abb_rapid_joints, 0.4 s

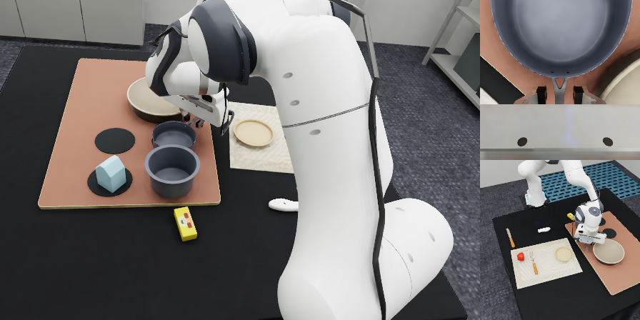R joints 27 44 -14 -101 16 142 89, 637 159 50, 0 0 -100, 64 76 0, 32. Camera -202 251 727, 69 -21 -69, -15 -98 15
MoveAbsJ [27.2,43.7,-14.1,-100.6,15.9,142.3,89.3], vmax, fine, tool0;
g_MoveTo 31.9;

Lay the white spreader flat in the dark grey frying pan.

MoveAbsJ [27.7,41.0,-14.9,-101.7,15.3,140.6,89.6], vmax, fine, tool0;
g_MoveTo 35.8;
